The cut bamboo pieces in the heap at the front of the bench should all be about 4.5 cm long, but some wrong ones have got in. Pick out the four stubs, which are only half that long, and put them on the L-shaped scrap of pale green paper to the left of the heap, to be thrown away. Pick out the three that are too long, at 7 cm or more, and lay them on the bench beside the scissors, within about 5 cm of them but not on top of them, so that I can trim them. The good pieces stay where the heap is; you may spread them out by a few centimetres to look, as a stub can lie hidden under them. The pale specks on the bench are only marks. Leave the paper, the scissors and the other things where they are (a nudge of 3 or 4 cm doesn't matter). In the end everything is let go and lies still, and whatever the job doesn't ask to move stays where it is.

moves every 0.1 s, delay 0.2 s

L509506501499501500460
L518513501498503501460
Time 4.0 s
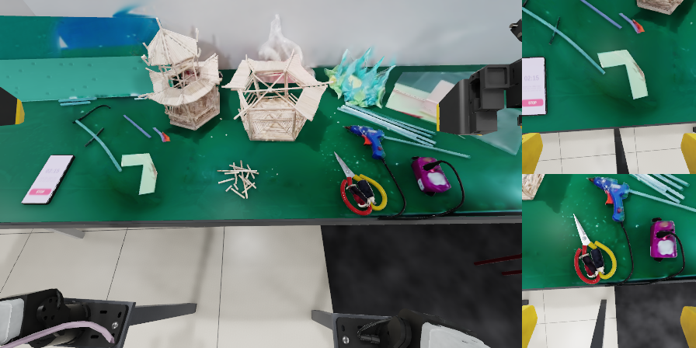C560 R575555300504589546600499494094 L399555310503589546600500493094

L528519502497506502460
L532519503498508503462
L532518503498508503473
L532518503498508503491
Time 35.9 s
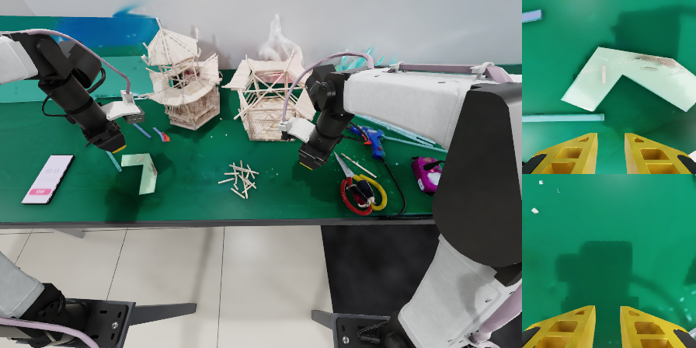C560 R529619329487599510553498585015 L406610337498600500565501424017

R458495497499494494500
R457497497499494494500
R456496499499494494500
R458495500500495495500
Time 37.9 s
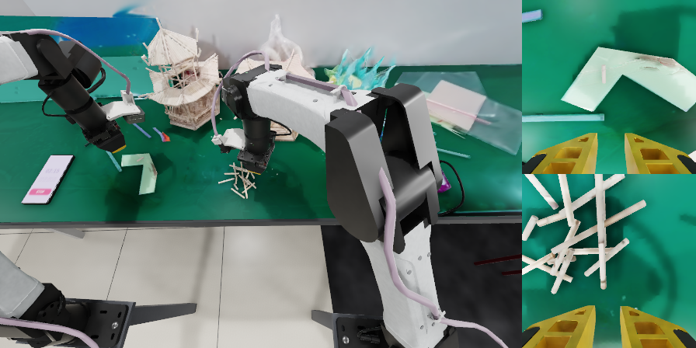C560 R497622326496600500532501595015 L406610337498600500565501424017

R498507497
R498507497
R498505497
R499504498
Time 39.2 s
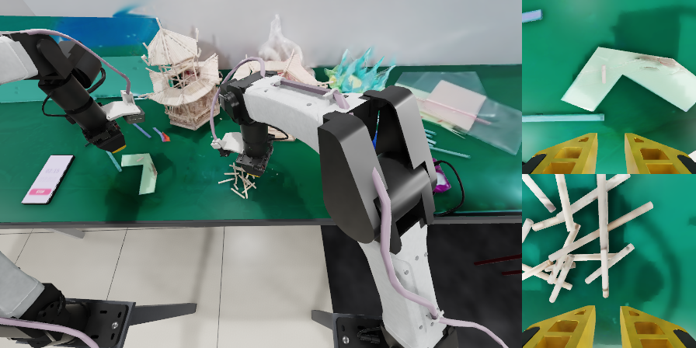C560 R497624326498600501532500595015 L406610337498600500565501424017

R500509498
R500506499
R500504500
R500504500
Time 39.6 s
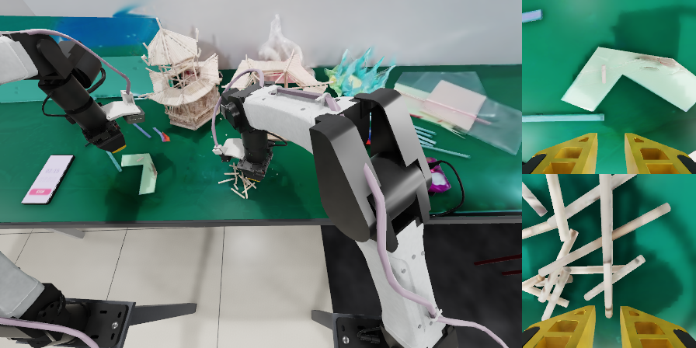C560 R497629325499600500532500595015 L406610337498600500565501424017

R500502500
hold
hold
hold
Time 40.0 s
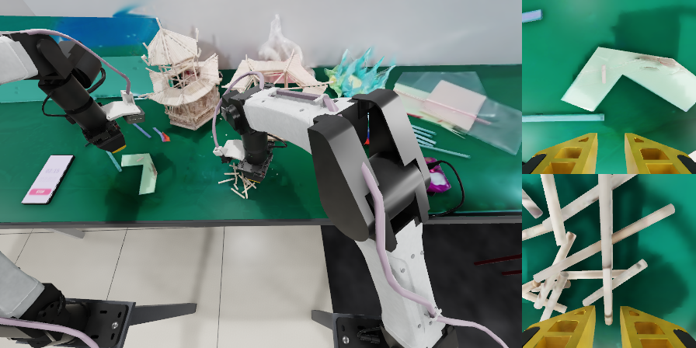C560 R497630325499600500532500595015 L406610337498600500565501424017

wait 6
R500500500500500500495
R500500500500500500495
R500500500500500500495
R500500500500500500495
R500500500500500500495
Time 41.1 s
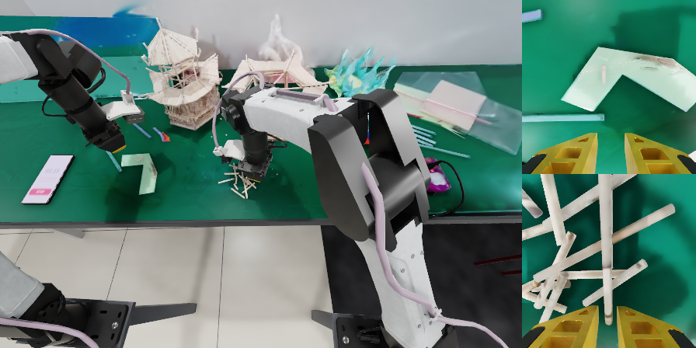C560 R497630325499600500532500595010 L406610337498600500565501424017

hold
hold
hold
hold
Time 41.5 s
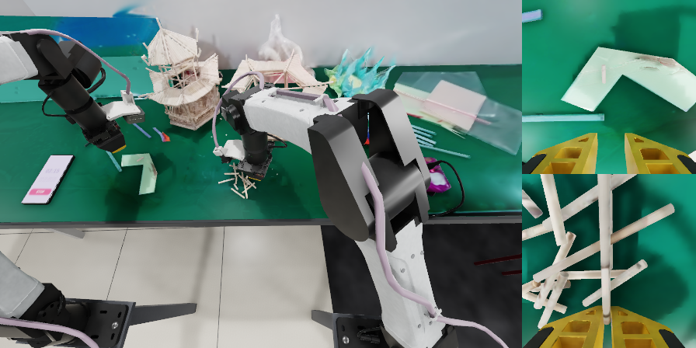C560 R497630325499600500532500595003 L406610337498600500565501424017

R499491502502500501500
R497481503504500503500
R496470505506500504500
R494458507509500506508
R494459507509500506500
R495462507508500506500
R496470505506500505500
R497477504505500504500
R497478504505500503500
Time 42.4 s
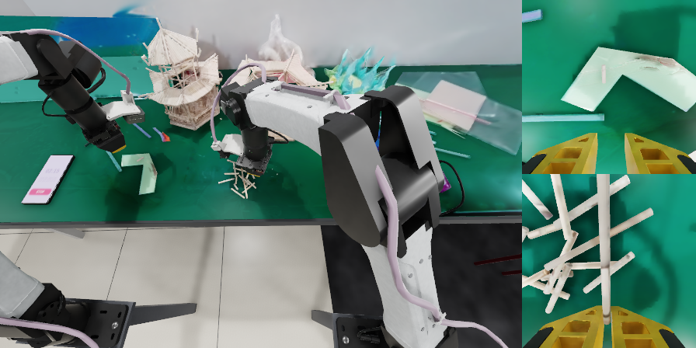C560 R496626326496600504532497595003 L406610337498600500565501424017

R497478504505500503500
R497479504505500503500
R497484503503500502500
R499493501
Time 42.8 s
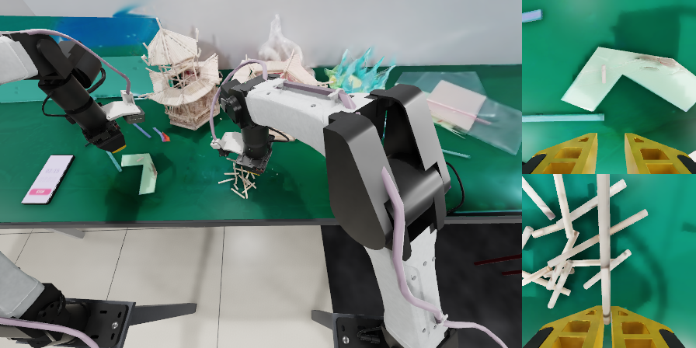C560 R496623326495600506533496594003 L406610337498600500565501424017

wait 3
R510501498499504500500
R521500495499508500500
R535500490498515500500
R543498491499520501500
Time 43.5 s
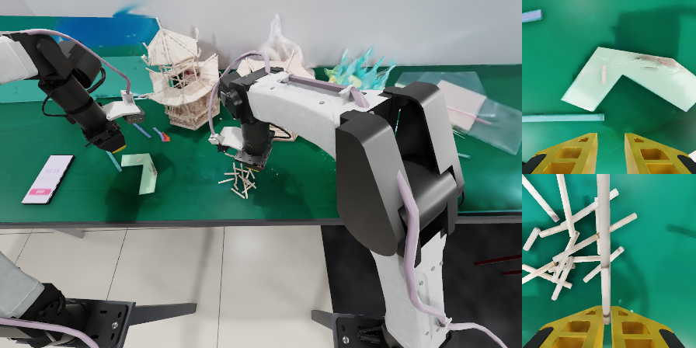C560 R496620326494599508533495594003 L406610337498600500565501424017

R538497496499520501500
R539498495499521500500
R540500492498522500500
R536501491498519500500
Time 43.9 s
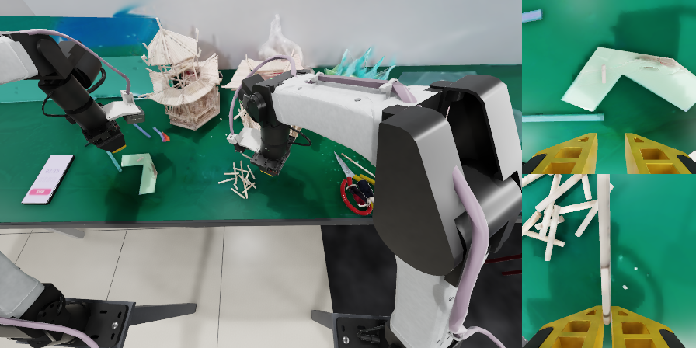C560 R507619323495600507548496588003 L406610337498600500565501424017

R538500493499521500500
R540500492499522500500
R536501492498519500500
R539501494498520500500
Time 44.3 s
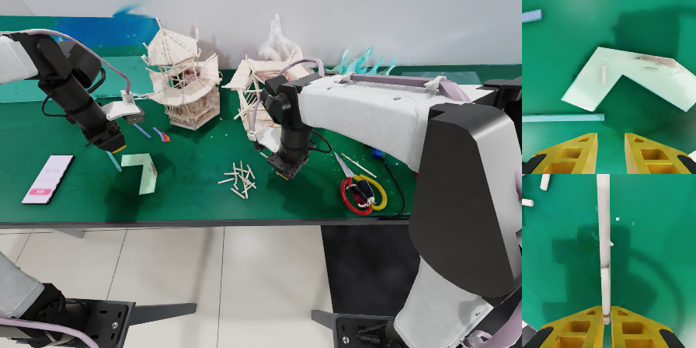C560 R517619319496600506564498577003 L406610337498600500565501424017

R541502492498522500500
R536502492498519500500
R538502494499520500500
R540502494499521500500
